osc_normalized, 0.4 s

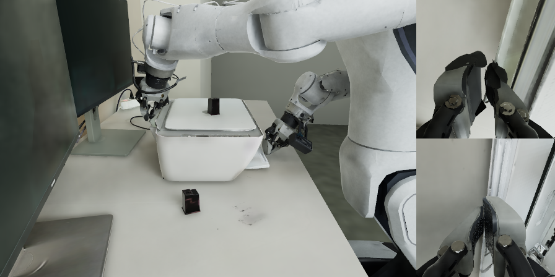R 239 -152 21, 53 11 -84, 82 17 55, 0. L 596 -75 161, 31 -33 -89, -93 -32 -20, 0. Camera 384 705 393, 5 -93 -36, -100 -6 1

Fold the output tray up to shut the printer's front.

[0.019, 0.004, -0.004, -0.001, 0.000, 0.002, 1.00, -0.013, -0.004, -0.028, 0.000, 0.000, 0.000, 1.00]
